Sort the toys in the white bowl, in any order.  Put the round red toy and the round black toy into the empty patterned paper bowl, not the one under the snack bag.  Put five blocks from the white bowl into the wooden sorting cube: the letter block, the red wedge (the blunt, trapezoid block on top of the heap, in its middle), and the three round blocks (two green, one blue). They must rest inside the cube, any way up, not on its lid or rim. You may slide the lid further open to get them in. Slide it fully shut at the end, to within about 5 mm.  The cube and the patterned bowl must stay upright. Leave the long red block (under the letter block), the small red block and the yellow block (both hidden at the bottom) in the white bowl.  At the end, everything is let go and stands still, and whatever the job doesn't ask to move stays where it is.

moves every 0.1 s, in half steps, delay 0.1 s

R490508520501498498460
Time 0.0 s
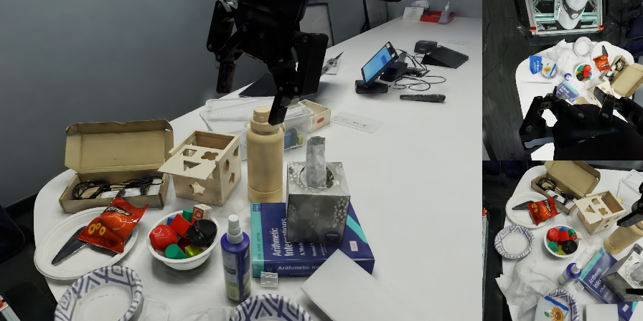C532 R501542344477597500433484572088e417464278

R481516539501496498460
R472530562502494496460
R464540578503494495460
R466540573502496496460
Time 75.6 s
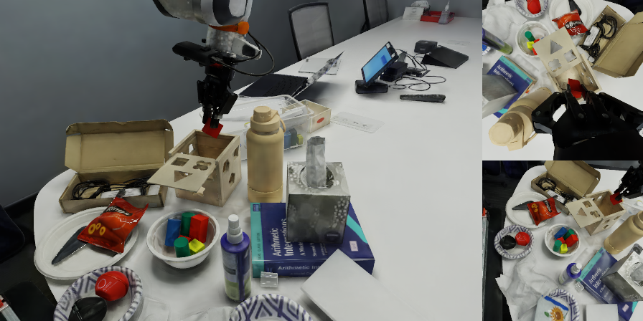C532 R478591439475595482437498578030e449489346

R499510533501508507490
R497510528503506508490
R496508522504504506490
R494506517502502505490
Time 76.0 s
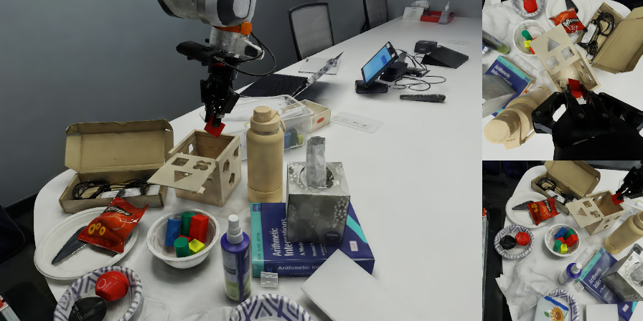C532 R479592442474595482439498579030e450492348

R491506513502502505490
R489504513502502505490
R489506513502502505490
R493506510
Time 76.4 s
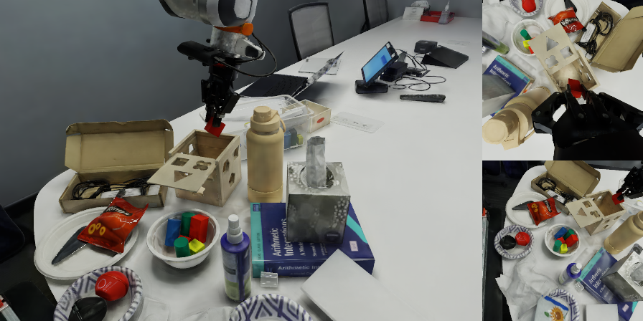C532 R479592442473595483440497580030e451492349

R496504507
R497502505
R496500503
hold
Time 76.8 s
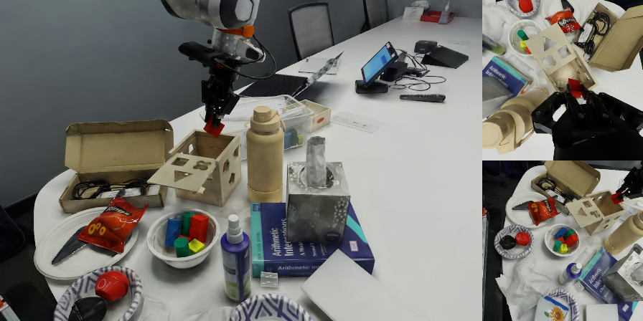C532 R478592444471594484441496580030e451493349

hold
hold
hold
R502500496
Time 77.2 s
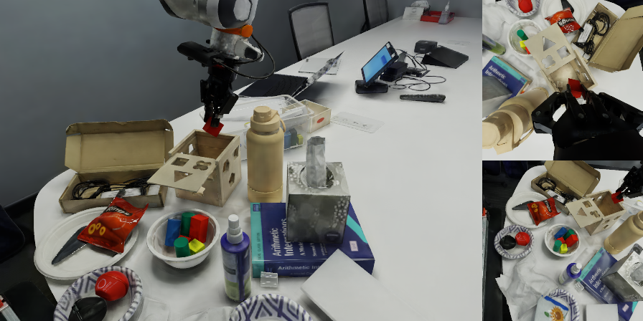C532 R478592444472594483440496580030e450493350

hold
hold
hold
hold
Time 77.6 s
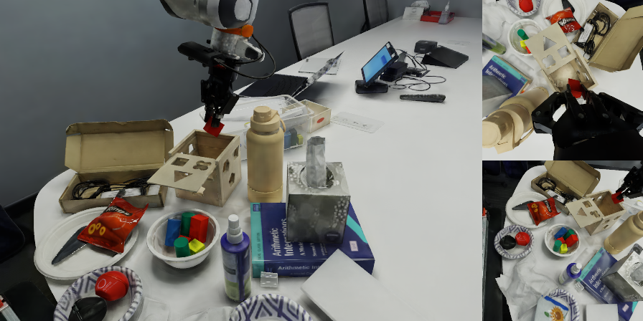C532 R478592444472594483440496580031e449492349

R488498488505502494490
R477496480511504487490
R469506472519508476490
R464514464523512467490
R474528463525514459490
R486540464525516454490
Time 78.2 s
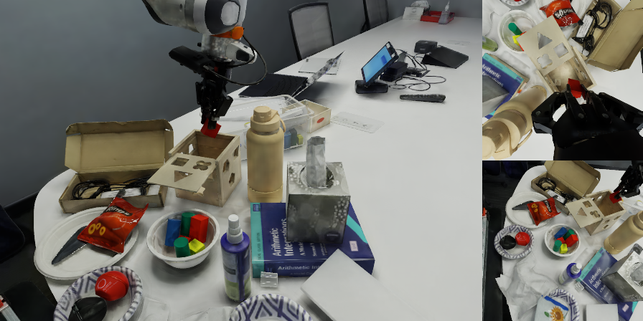C532 R475595444482598494442494582031e445486345

R497552470526516452490
R503560477526516452490
R504568482521512461490
R502574487519510471490
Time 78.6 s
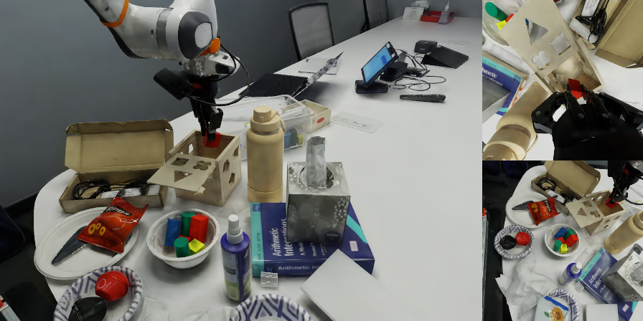C532 R476605443504600505448498585031e439481341

R500550491513506482490
R503548499510504489490
R504546506505502494490
R504546511504500496490
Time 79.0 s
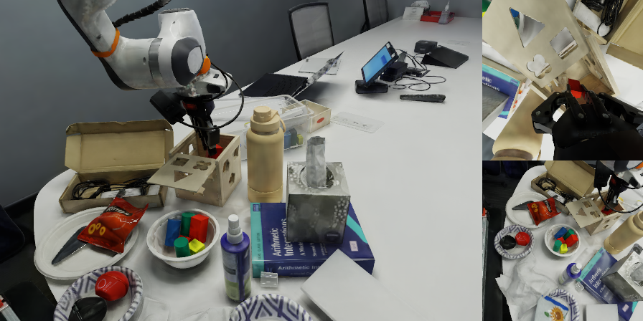C532 R476612441510599508450498586031e438482343

R503546513504500496490
R502542514504500496490
R503536517506500496490
R502528519506500496490
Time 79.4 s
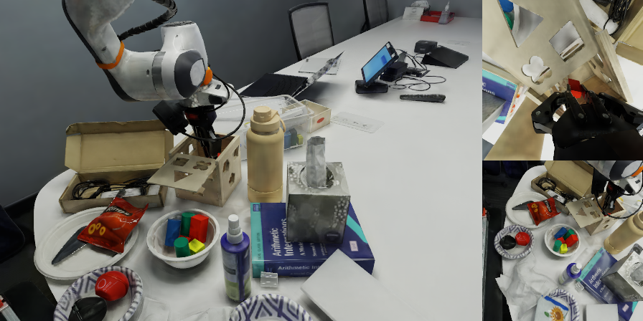C532 R477619440510599508450498586031e439484345

R502520519506500496490
R500518518504500496490
R501520516504500496490
R501522516504500496490
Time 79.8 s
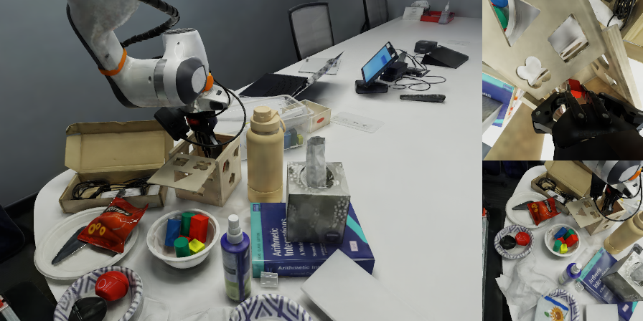C532 R477621440510599508450498587031e439486347

R499518515506500496490
R499512515506500496490
R499508515506500496490
R499506515504500496490
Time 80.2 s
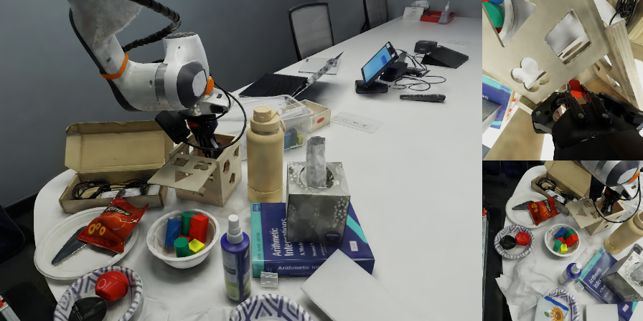C532 R477623441510599508450498586031e439487348

R500504513504500496490
R498504513504500497514
R496504509503500499509
R497502505503500499509
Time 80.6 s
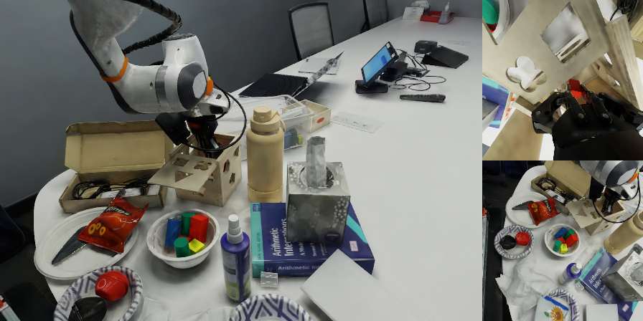C532 R477624442512599510450497587036e439487348

R496500503
hold
hold
hold
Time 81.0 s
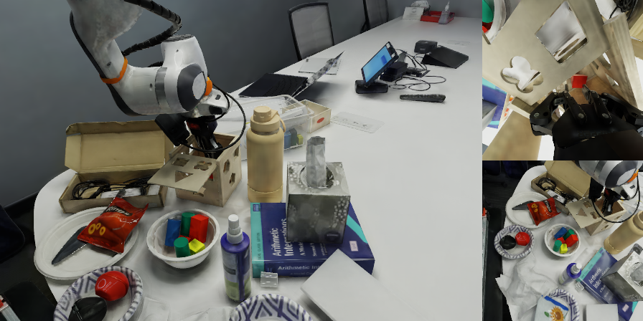C532 R477624443512599511450497587040e439488348

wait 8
R496474496
R493448492
R488410483
R485380472
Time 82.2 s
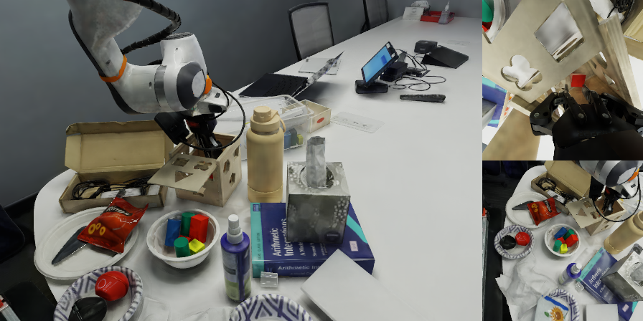C532 R477620444512598513450495586040e439485346

R480358441493490505509
R477348415489478508509
R479360385486464511506
R482402400488472512500
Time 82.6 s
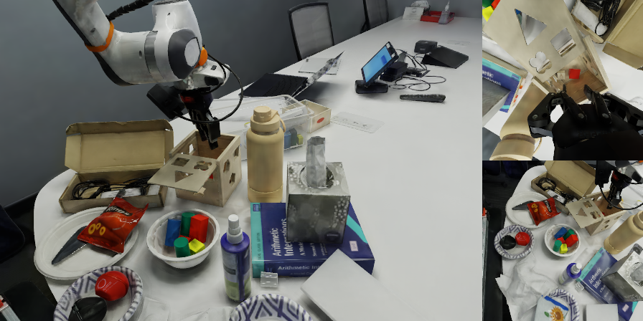C532 R476601439511599511444497583049e436477336

R485418386487466513500
R483444385486464515500
R482456382486460515500
R481462388488462514500
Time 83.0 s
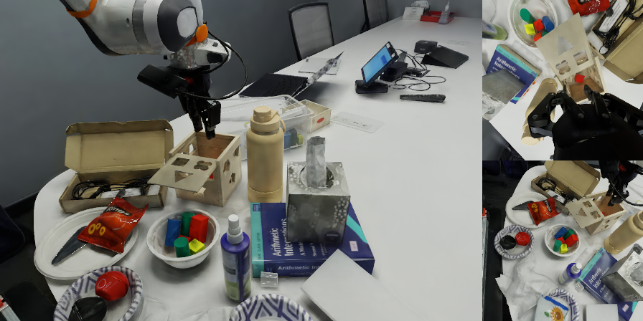C532 R476591424505600506431499573048e434469323

R479476389488462514500
R475490387487460513500
R475500396487462513500
R474516398487462513500
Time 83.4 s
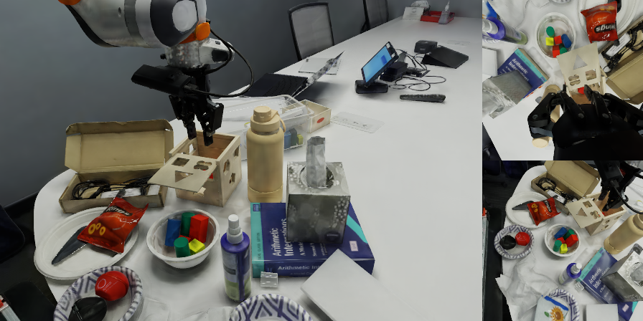C532 R474589410501600500419500559048e432466314

R474528403487462513500
R476532408488464512500
R476542412488466512500
R480546414488466510500
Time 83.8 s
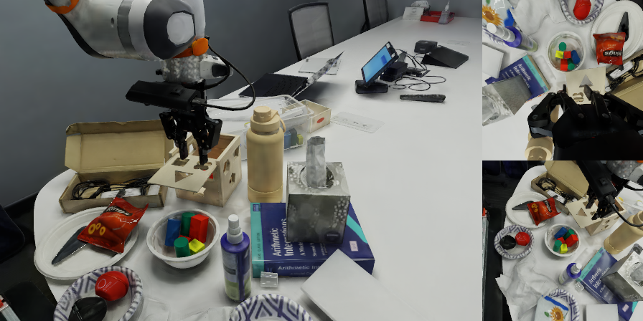C532 R471595398497600493410501544048e432465311

R483548420488466510500
R488550429490468506500
R493548441494472504500
R498544454496476503500
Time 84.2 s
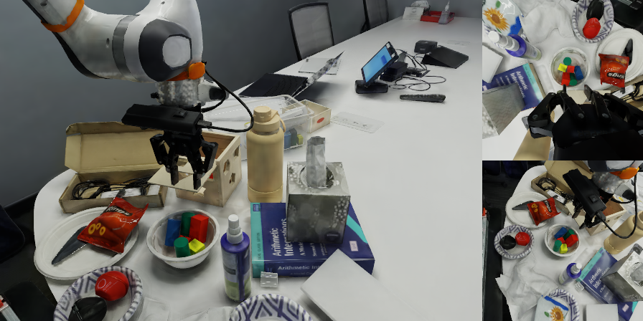C532 R468603387495599485405500531048e432465311

R502540465496480503500
R505536476496484503500
R508532484499486502500
R510528489499490502500
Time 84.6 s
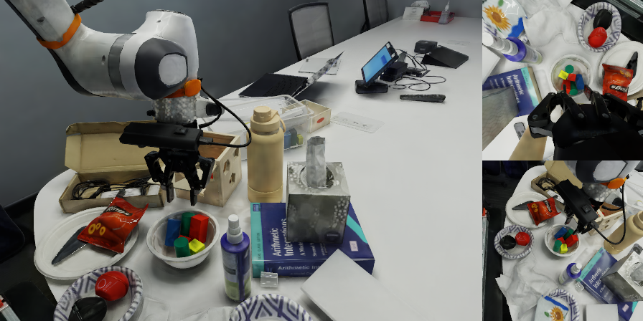C532 R467609382495598483403500524048e432465312

R511524492499490502500
R511522492499492502500
R510522494500492500500
R510522494500492500500
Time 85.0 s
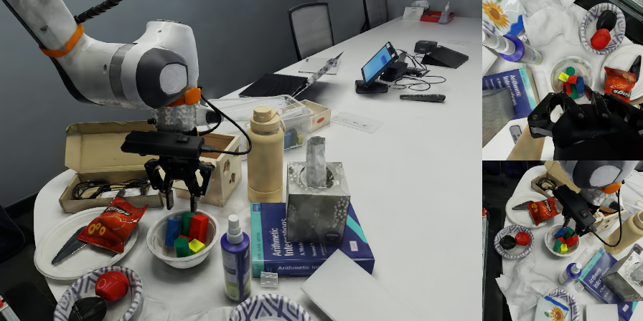C532 R466612381495598482402499521048e433466314

R510518494500492500500
R511512496500494500500
R510506498
R509504500
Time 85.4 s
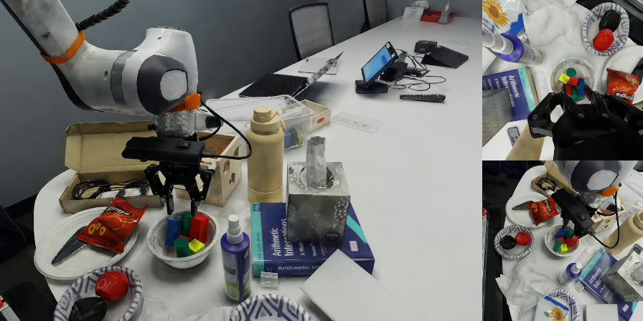C532 R466613380496598481402500520048e434466315

R509502500
R509502500
R509502500
R507502499
R504502500
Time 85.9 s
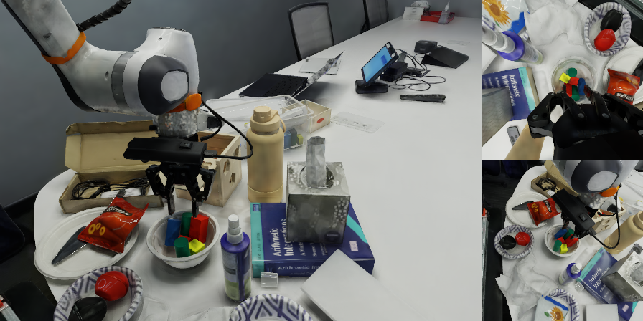C532 R467614380496598481402500519048e434466315

hold
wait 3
R498508490
R496516480
R494528468
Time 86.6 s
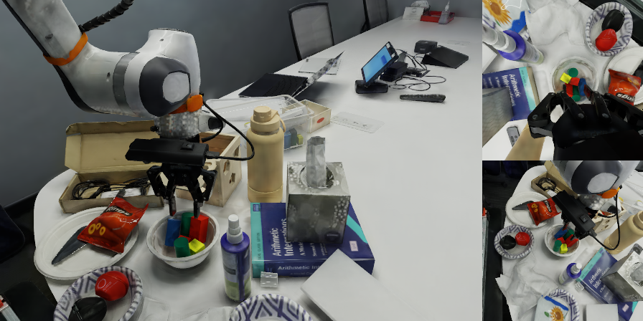C532 R468614380496598481402500518048e434467316

R493536459500502500500
R493544461
R494546468
R495536478
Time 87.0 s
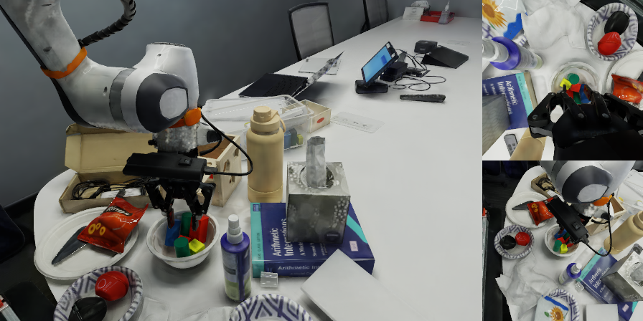C532 R467620375496598482402500519048e435467317

R498532486
R500528491
R501526494
R501524494
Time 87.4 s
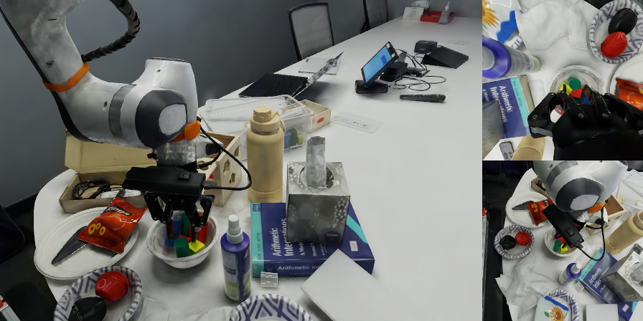C532 R466625373496598482402500519048e436468320

R501518494
R499516493
R500514491
R498516490
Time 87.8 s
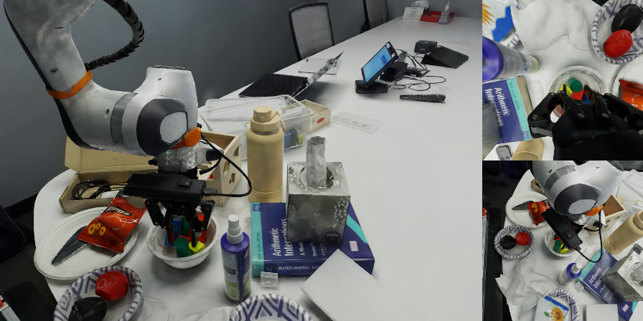C532 R466627373496598482402500519048e437469322

R498512490
R500508491
R501504494
R502502496
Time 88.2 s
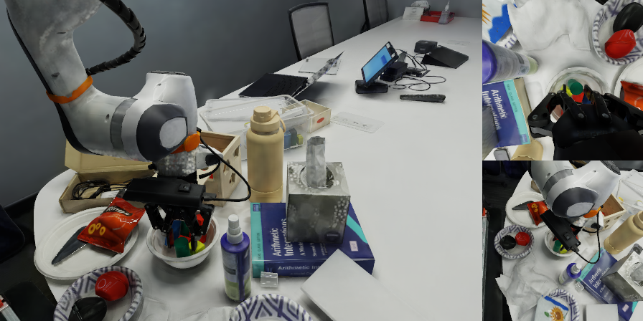C532 R466629372496598481402499518048e438470323

R502500496
R500500496
R500500496
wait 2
R500498500501502498460
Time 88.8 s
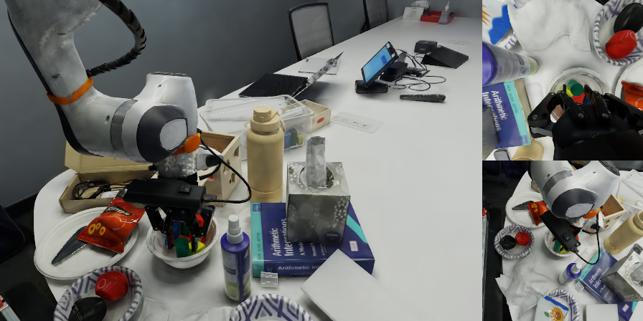C532 R466629372496598481402500519048e438470323

R500498500501502498460
R500498500501502498460
R498498499500502500464
R498498499500500500470
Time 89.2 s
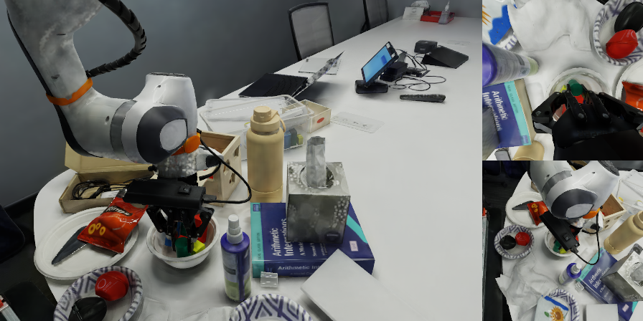C532 R466629372496598482402500519030e438470323

R498498499500500500470
R498498499500500500470
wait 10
R496484498
R492468494
R487440487
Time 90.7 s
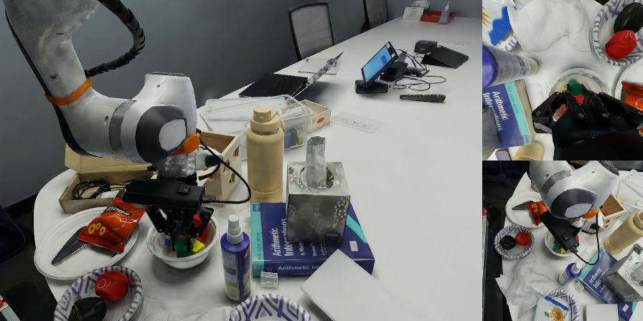C532 R466628372497598482402500519030e437469320

R479418479
R477390493500504500490
R474370507501508498490
R479368543500518496490
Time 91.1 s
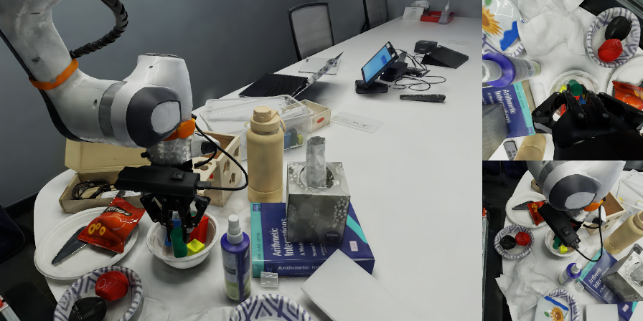C532 R465617371497598483402501521030e432465311

R484374573501528494490
R492384598500536491490
R499396615500540491490
R502420614497540492490
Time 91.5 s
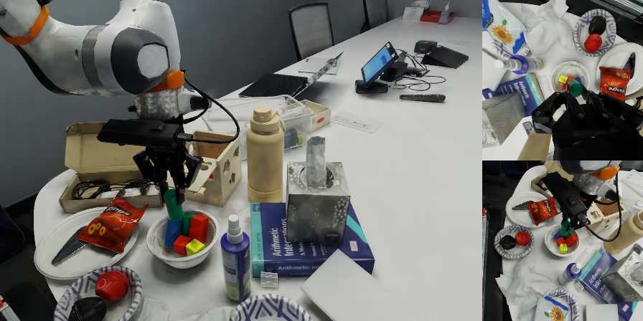C532 R464598382501599486407506536030e427463302

R503440611496538494490
R505458603494536495490
R509476605492534494490
R512486606490534493490
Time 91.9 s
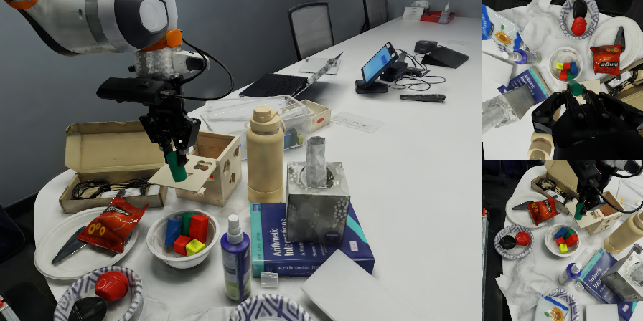C532 R465588396504599488416509553030e428464305

R514494607490532493490
R514502612489532495490
R518506613489532495490
R517510615489532495490
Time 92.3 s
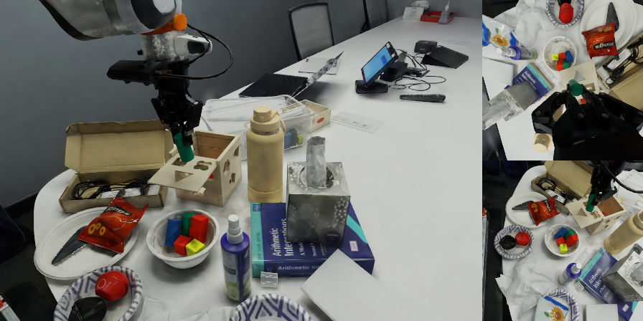C532 R467585409506599487427513567030e431466315

R519516616489530495490
R519522616487530494490
R517524606489526495490
R516528599488522496490
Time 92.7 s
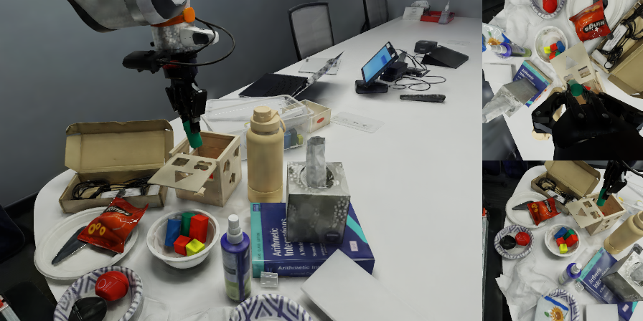C532 R470585421508599485437517576030e434471326

R513528587490518497490
R512526575489514499490
R509524563489512499490
R508522551491508500490
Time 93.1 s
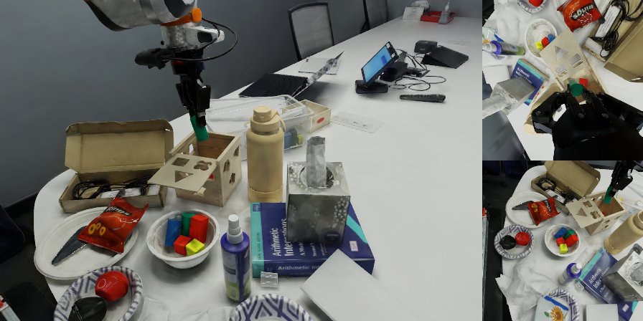C532 R472587433508598482445519581030e437477336

R507522544491506500490
R504520538491506500490
R502518532491504500490
R500518531493504501490
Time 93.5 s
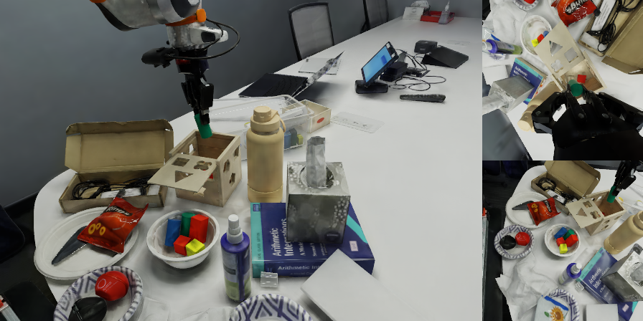C532 R474588438509598481448521583030e438481341

R501520530493504501490
R500520527493504501490
R498518521493502501490
R497518516493500501490
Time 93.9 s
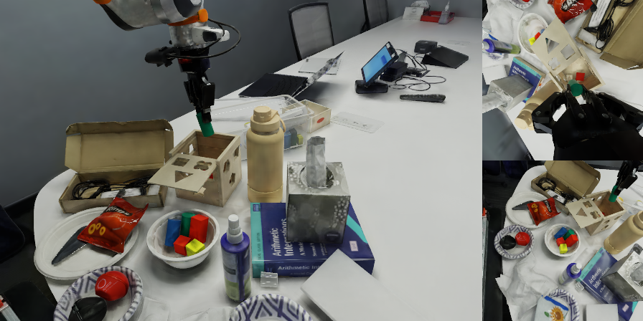C532 R475589441509598481450521584030e439483343

R495516511493500501490
R495514506492500503490
R495514506492500503490
R495514506492500503490
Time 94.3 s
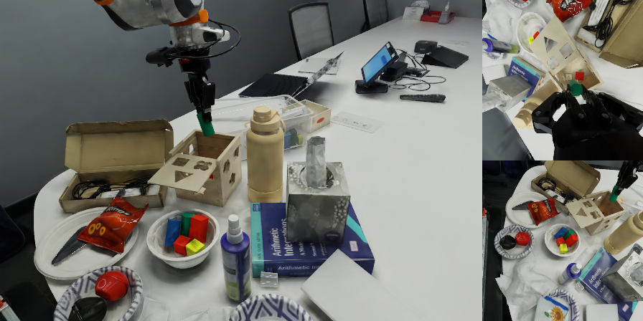C532 R475589441509598480450522584030e439484345

R496514509
R496512509
R497506505
hold
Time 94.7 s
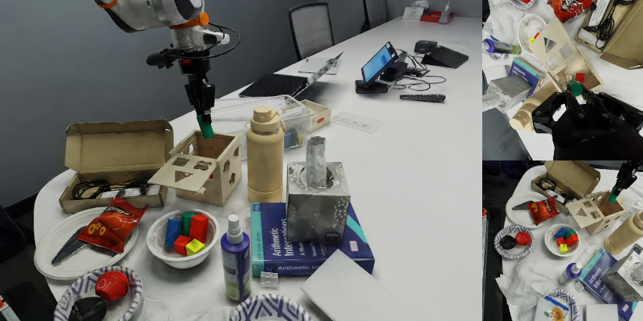C532 R474591442509597477450524583030e439486347

R498496499
R499494497
R497496496
R496498496
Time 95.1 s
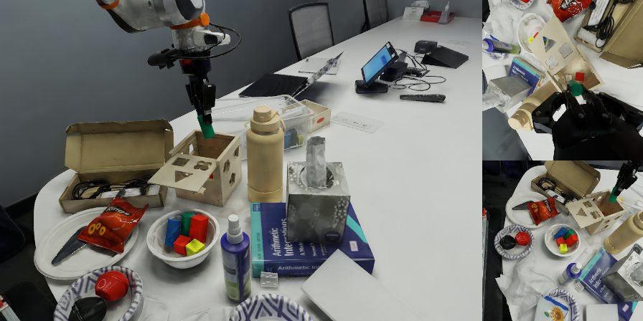C532 R474591443509597477450524583030e439487348

R496498496
R498498495
R498498495
R498498495
